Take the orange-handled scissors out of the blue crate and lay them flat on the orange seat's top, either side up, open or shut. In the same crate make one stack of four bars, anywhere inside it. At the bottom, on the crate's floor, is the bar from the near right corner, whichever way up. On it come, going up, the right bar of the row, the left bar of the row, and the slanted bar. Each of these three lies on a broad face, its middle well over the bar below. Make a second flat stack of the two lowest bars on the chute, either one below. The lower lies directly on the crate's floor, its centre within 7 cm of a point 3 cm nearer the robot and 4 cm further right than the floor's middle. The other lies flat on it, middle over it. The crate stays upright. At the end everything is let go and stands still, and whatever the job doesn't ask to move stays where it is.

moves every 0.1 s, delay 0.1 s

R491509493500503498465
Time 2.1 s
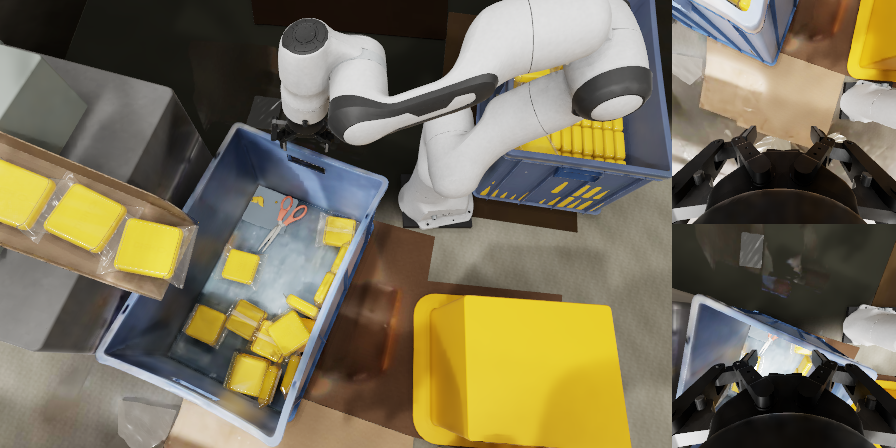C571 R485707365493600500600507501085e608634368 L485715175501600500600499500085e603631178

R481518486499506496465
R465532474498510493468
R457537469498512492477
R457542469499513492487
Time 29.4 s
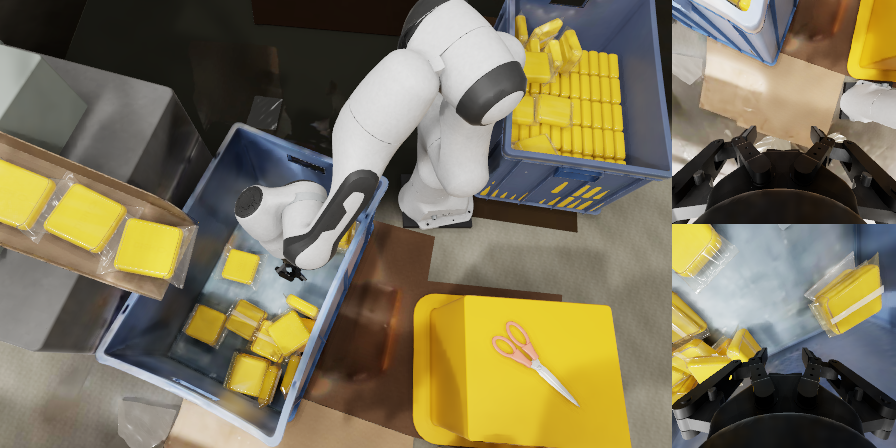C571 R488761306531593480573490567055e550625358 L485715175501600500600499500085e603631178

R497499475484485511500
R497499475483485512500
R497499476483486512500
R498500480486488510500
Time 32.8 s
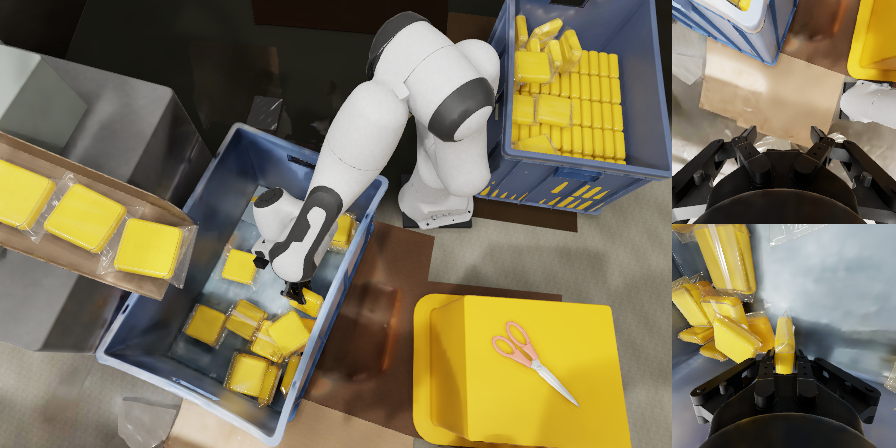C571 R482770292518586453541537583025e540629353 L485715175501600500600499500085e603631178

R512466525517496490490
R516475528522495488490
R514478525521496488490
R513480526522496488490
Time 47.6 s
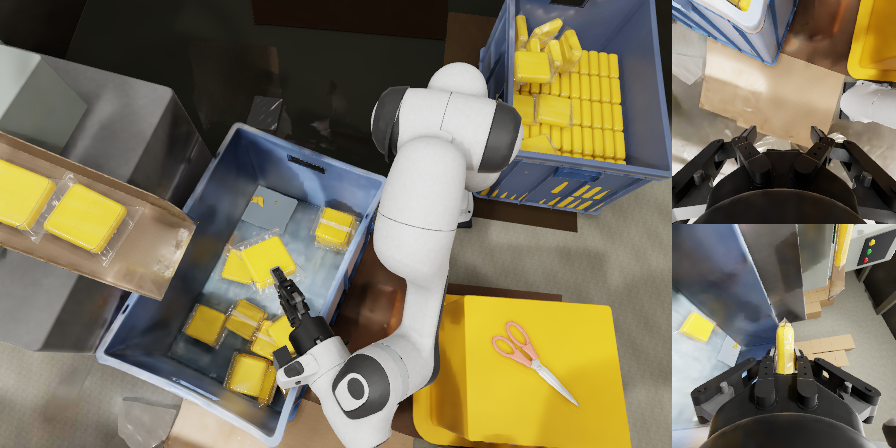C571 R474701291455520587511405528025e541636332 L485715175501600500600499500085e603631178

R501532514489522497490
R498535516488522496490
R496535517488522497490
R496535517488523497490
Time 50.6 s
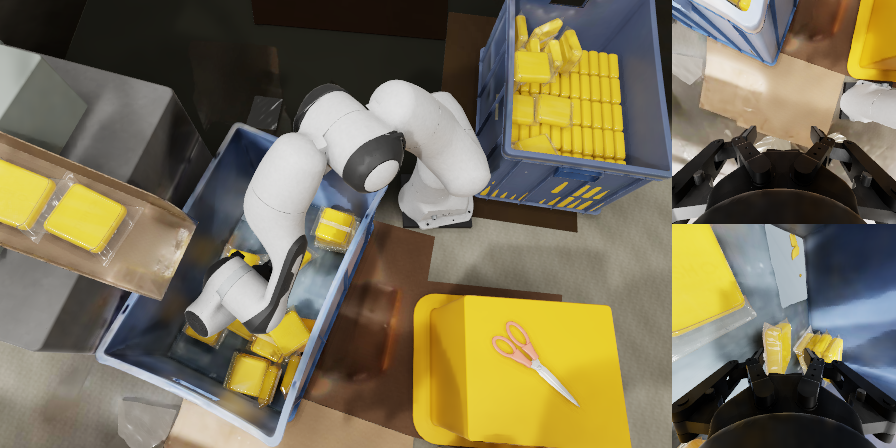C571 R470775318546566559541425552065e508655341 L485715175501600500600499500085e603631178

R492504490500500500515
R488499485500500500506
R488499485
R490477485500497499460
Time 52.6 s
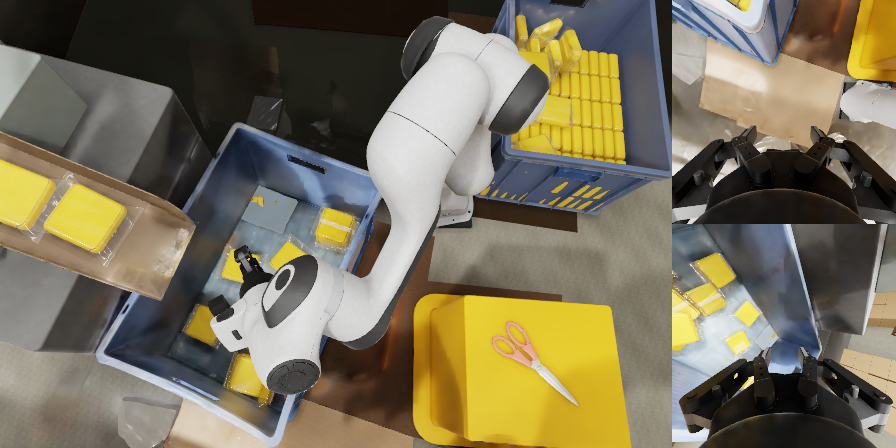C571 R459696298462569561461428558044e555625351 L485715175501600500600499500085e603631178

R481452498498476498500
R474451501498477499500
R470451502497478499500
R463454503496481500500
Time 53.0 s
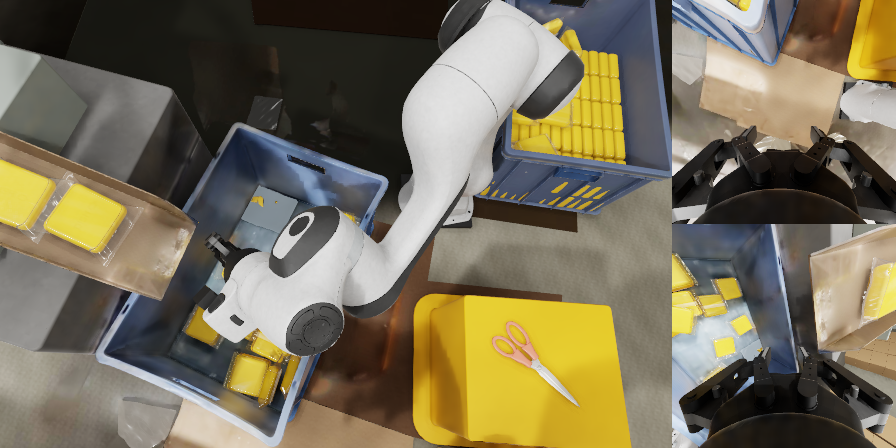C571 R449672297443571541441430540044e566623358 L485715175501600500600499500085e603631178

R458456506496483501500
R454461508497486502500
R453463508496488502500
R452467508497490501500
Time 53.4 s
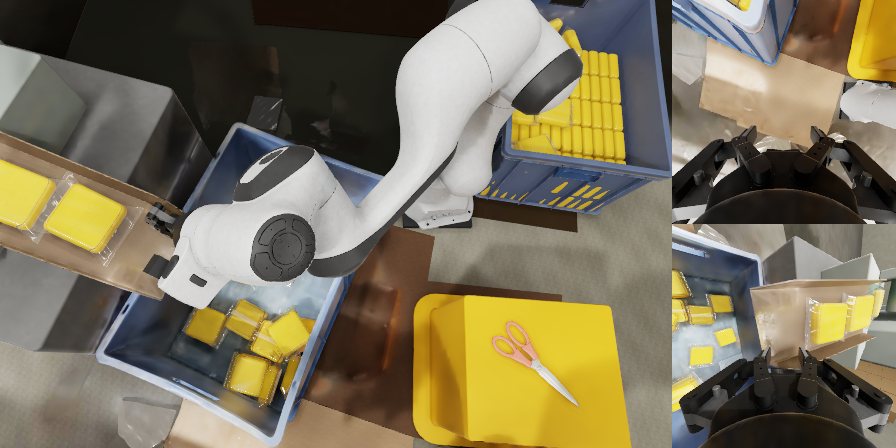C571 R434656300435571526436430532044e566623360 L485715175501600500600499500085e603631178

R451468507497491500500
R452474506498494500500
R453476506498495500500
R454481505498497500500
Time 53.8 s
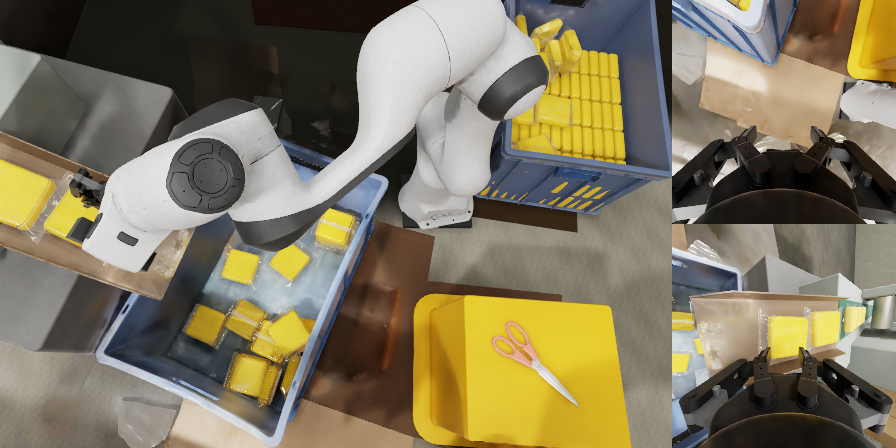C571 R412643304431571516434430527044e553625358 L485715175501600500600499500085e603631178

R453482506
R459485506
R466488504
R479491501500499499500
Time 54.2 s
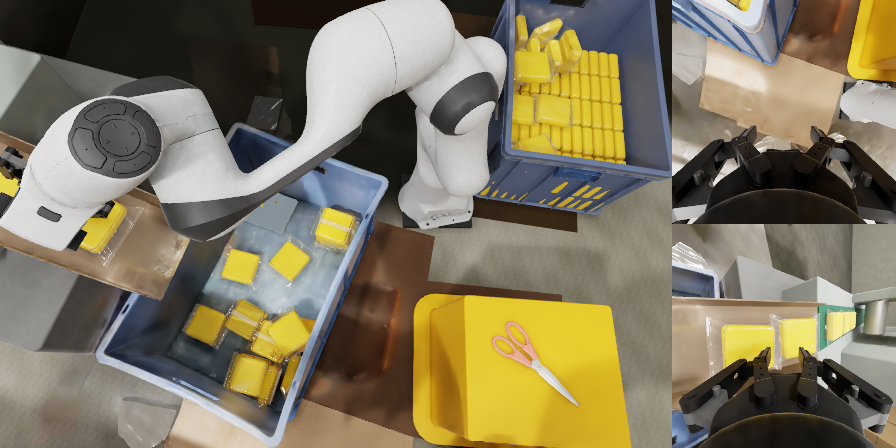C571 R396637306431571514434430527044e540628355 L485715175501600500600499500085e603631178

R485494501
R493498500
R498500500
hold
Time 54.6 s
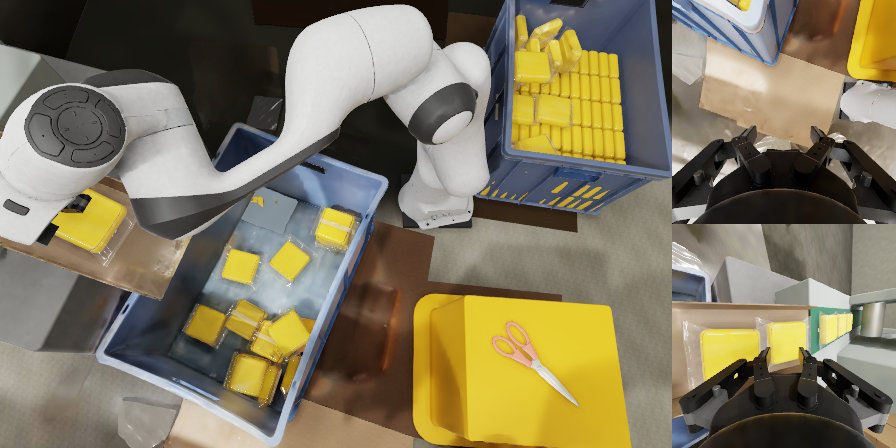C571 R391635307431571514434430526044e533631353 L485715175501600500600499500085e603631178

hold
hold
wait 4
R497505500499500499500
R495511500
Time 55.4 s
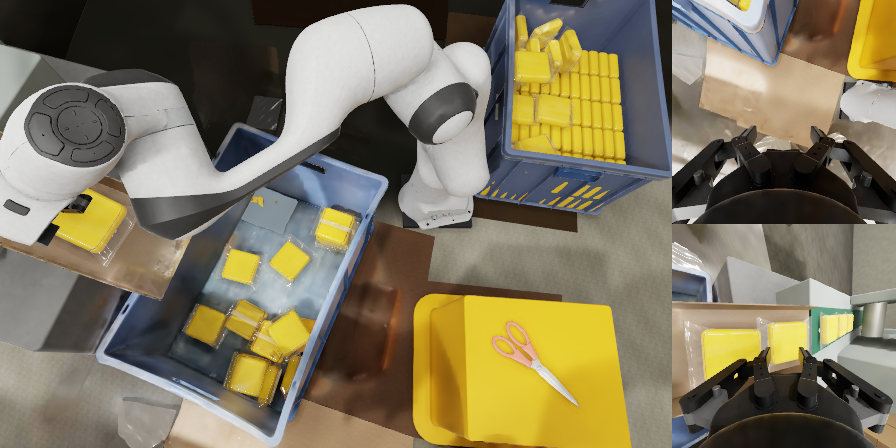C571 R391635307431572514433431527044e533631353 L485715175501600500600499500085e603631178

R494513501
R494512501
R496507501
R498505501
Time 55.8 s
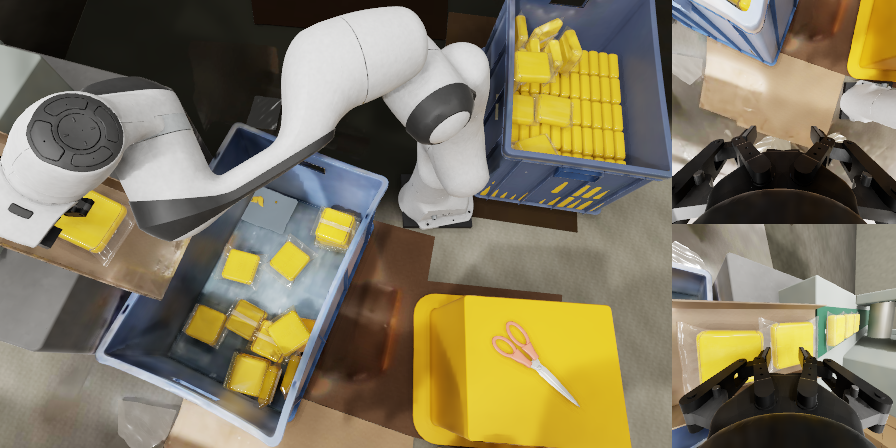C571 R389640307432572513432431527044e533632353 L485715175501600500600499500085e603631178

R498503500
R498503500
R501504499
R504505498
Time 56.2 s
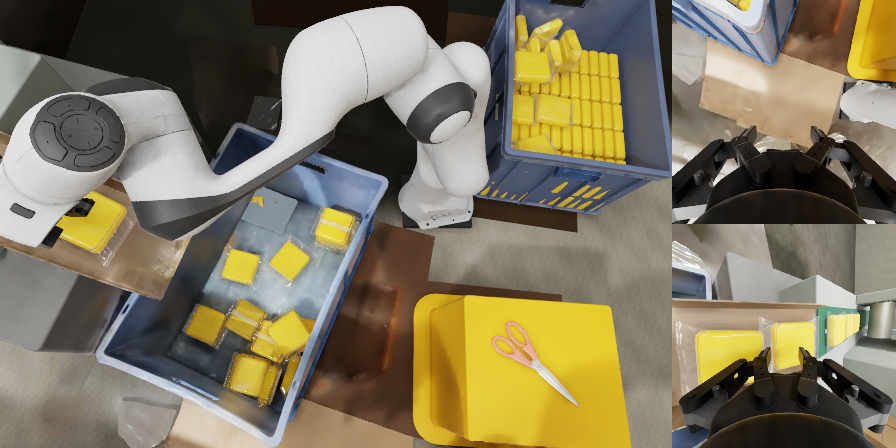C571 R389640307432572513433431527044e534631354 L485715175501600500600499500085e603631178

R509507496
R513509495
R519511493
R523512492
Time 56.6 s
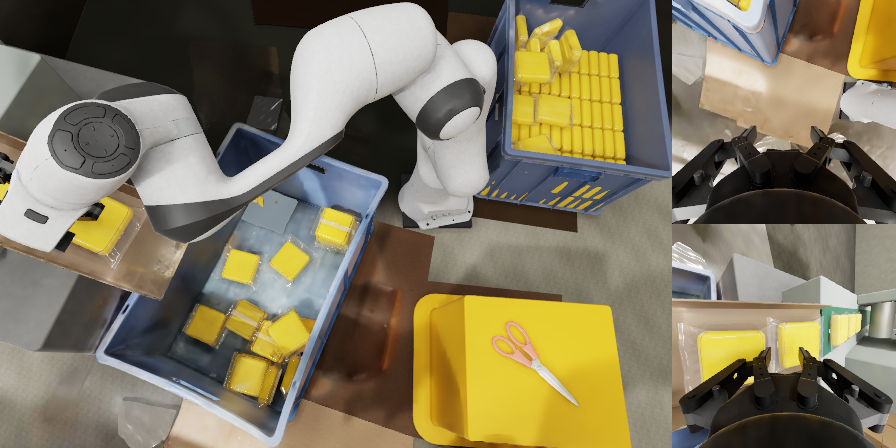C571 R394642306432572513433431527044e538629355 L485715175501600500600499500085e603631178

R525513491
R524512491
R522511492
R523512491
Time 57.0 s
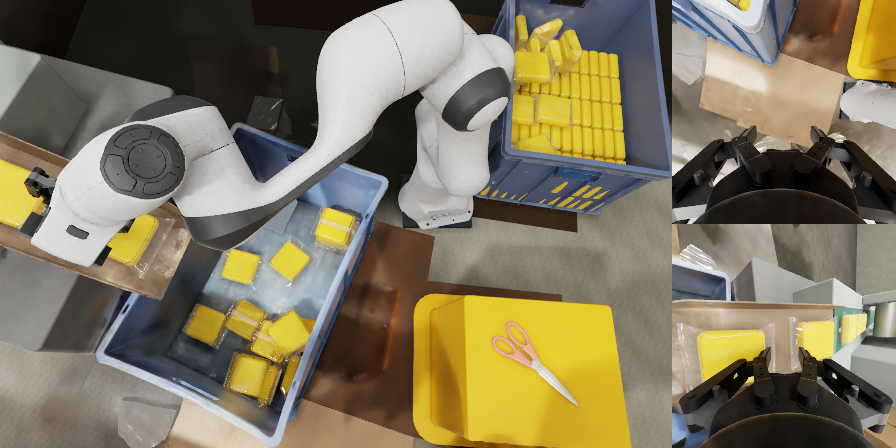C571 R403646303432572513433431527044e546626356 L485715175501600500600499500085e603631178

R524512491
R524512491
R523512492
R523511491
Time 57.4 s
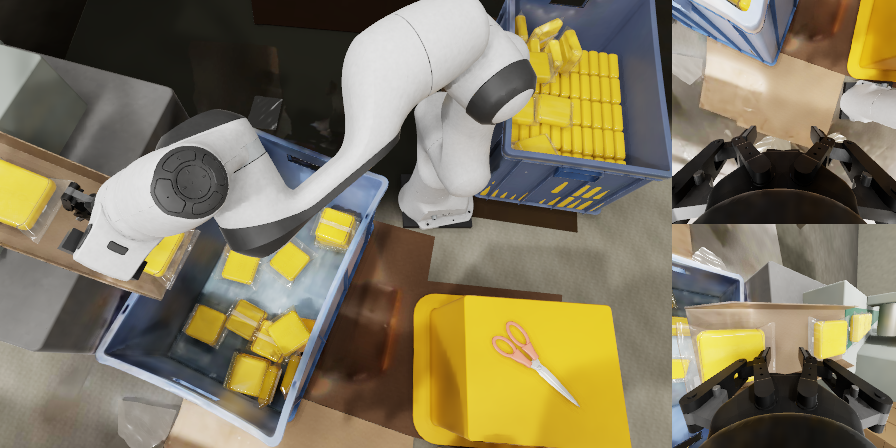C571 R413650299432572513433431527044e553624358 L485715175501600500600499500085e603631178

R520510492
R517509493
R510506496
R506505497
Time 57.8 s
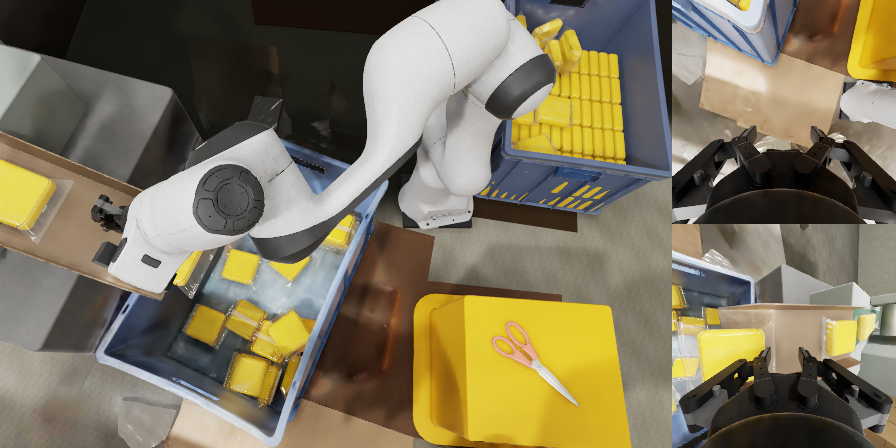C571 R422653296432572513433431527044e559623359 L485715175501600500600499500085e603631178

R502503498
R501502499
R500502499
R500502499
R500502499
R500502499
R500502499
R500502499
R501495499
R502489498
R515485494505504503520
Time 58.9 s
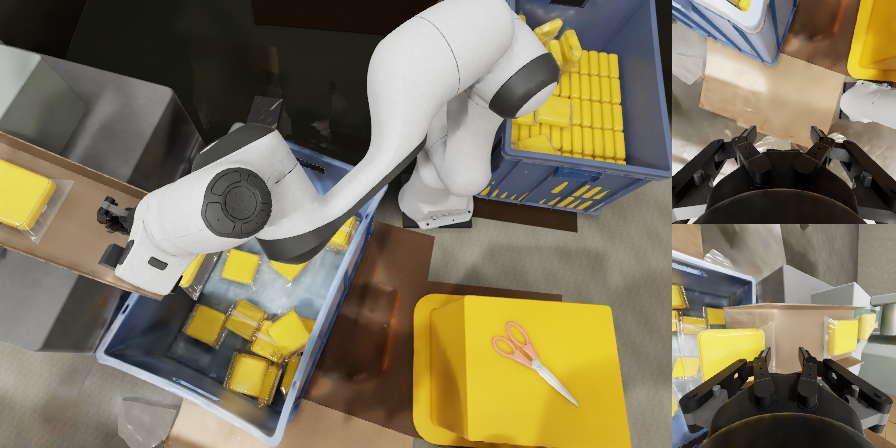C571 R422652296432572513433431527044e561623359 L485715175501600500600499500085e603631178

R529486492511509505520
R544501484512508512518
R548513480509503517509
R541526486508500523500
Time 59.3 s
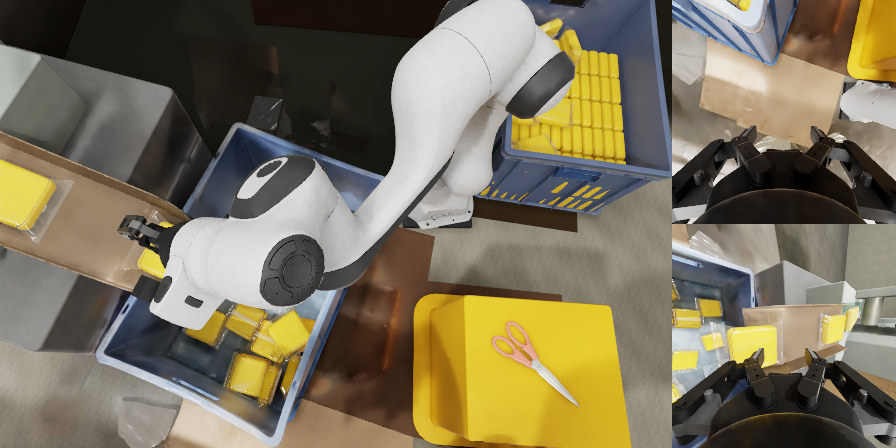C571 R435650291426561528443421523065e565623358 L485715175501600500600499500085e603631178

R534528490509500526500
R518525492509500527500
R508523496509501526500
R497519500510501526500
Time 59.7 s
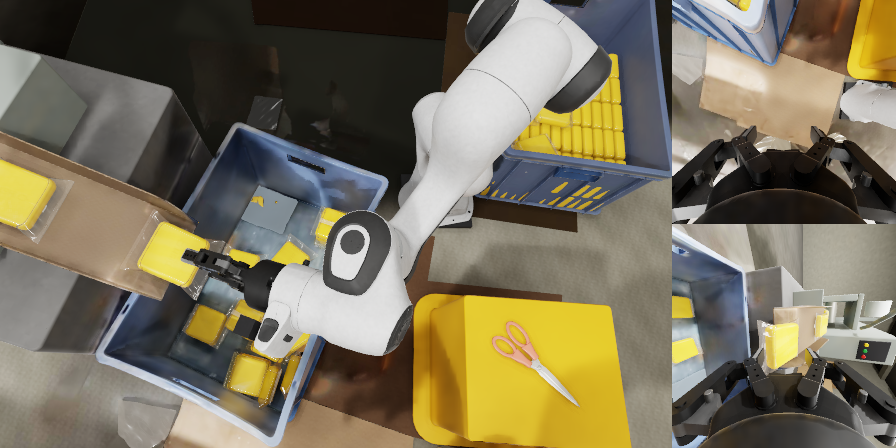C571 R448663287409523534479403509065e575623359 L485715175501600500600499500085e603631178

R494518499510500526500
R490513501509500525500
R487507503508500524500
R486499502507500520500
